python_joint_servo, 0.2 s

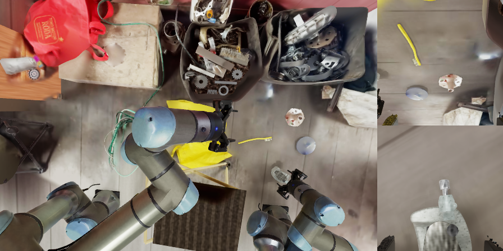R joints 66 -117 152 -125 -96 -81, 249 -465 57, -6 -9 -99, -84 54 0, 80. L joints 41 -66 75 -135 -117 33, 520 -111 351, 0 -68 -73, 100 0 0, 87. Camera 560 18 864, -10 3 -99, 8 -100 -3
right.servo_j([1.152, -2.039, 2.650, -2.181, -1.678, -1.410])
right.gripper.move(0.080)
left.servo_j([0.716, -1.144, 1.312, -2.355, -2.044, 0.581])
left.gripper.move(0.087)

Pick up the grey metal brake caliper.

right.servo_j([1.142, -1.999, 2.680, -2.250, -1.678, -1.420])
